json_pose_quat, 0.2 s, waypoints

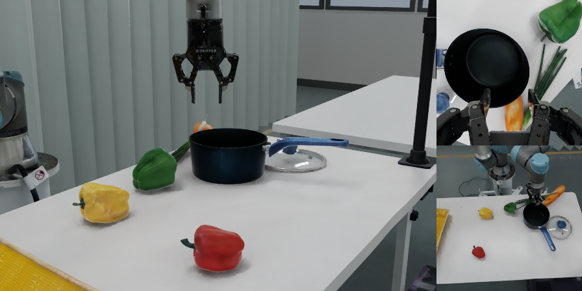R 400 -295 173, 4 4 -100, -88 47 -2, 53. Camera -99 -1384 403, 42 87 -27, 90 -43 0
{"arm": {"position": [0.400, -0.295, 0.173], "rotation": [0.029, -0.513, 0.858, 0.007], "gripper": 0.053}}

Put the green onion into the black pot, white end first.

{"arm": {"position": [0.382, -0.209, 0.132], "rotation": [0.051, -0.397, 0.916, 0.020], "gripper": 0.051}}
